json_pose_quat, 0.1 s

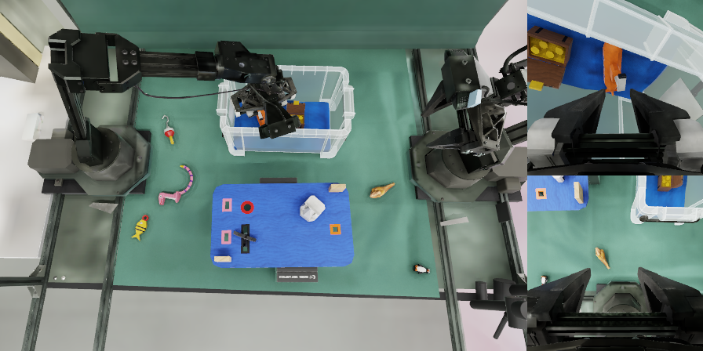R -28 -273 311, -1 42 -91, 100 1 0, 59. L 116 50 110, 10 7 -99, -37 93 3, 29. Camera -302 24 873, 30 2 -95, 2 -100 -1
{"right": {"position": [-0.028, -0.273, 0.311], "rotation": [0.155, -0.687, -0.694, -0.152], "gripper": 0.059}, "left": {"position": [0.116, 0.050, 0.110], "rotation": [0.056, -0.189, 0.980, 0.025], "gripper": 0.029}}

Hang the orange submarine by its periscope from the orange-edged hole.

{"right": {"position": [-0.028, -0.273, 0.312], "rotation": [0.154, -0.688, -0.693, -0.151]}, "left": {"position": [0.112, 0.053, 0.097], "rotation": [0.056, -0.187, 0.980, 0.040], "gripper": 0.028}}
